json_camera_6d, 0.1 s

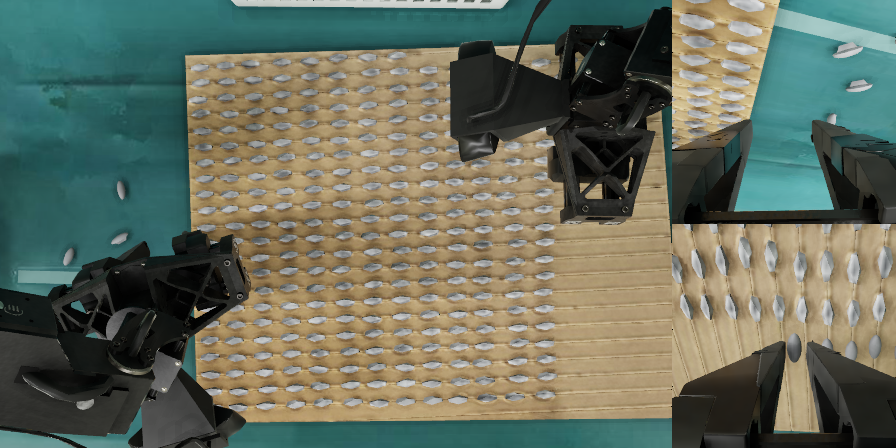R 203 -63 631, 2 18 98, 3 -98 18, 6. L -152 27 630, -8 -35 93, -96 29 3, 29. Camera 686, -3 -5 -100
{"right": {"position": [0.203, -0.063, 0.631], "rotation": [-0.999, -0.021, 0.029, 0.026, -0.984, 0.176], "gripper": 0.006}, "left": {"position": [-0.152, 0.027, 0.630], "rotation": [0.276, 0.893, 0.357, -0.958, 0.285, 0.027], "gripper": 0.029}}

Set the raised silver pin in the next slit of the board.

{"right": {"position": [0.221, -0.064, 0.642], "rotation": [-0.999, 0.029, 0.036, -0.025, -0.994, 0.105], "gripper": 0.003}, "left": {"position": [-0.187, 0.022, 0.645], "rotation": [0.382, 0.864, 0.328, -0.915, 0.403, 0.006], "gripper": 0.028}}
